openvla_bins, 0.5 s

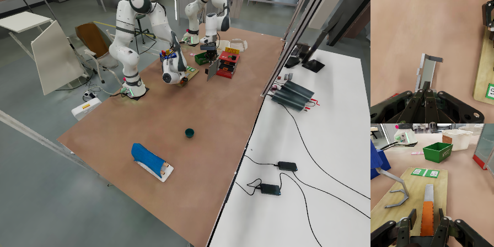R -15 -424 1349, 35 -28 89, 91 33 -25, 50. L 229 -524 1271, 10 76 64, -89 -22 40, 1. Camera 891, -2 -58 -81

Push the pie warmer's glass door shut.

125 105 88 122 127 133 146 150 140 120 128 128 128 3
